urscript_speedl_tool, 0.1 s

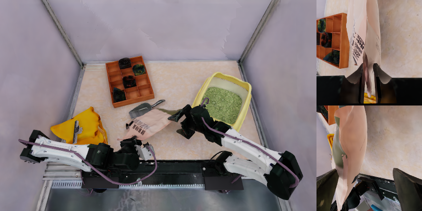R 61 822 365, -53 65 54, 49 76 -44, 88. L -128 786 273, 50 51 70, 29 67 -69, 11. Camera 970, -3 87 50, 100 3 0

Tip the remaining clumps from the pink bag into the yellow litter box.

speedl(in_tool([0.005, -0.001, 0.048, 0.00, 0.02, 0.02]), a=5) # right
rq_move(0) # right
speedl(in_tool([0.000, -0.009, -0.001, 0.03, 0.02, 0.02]), a=5) # left
rq_move(255) # left
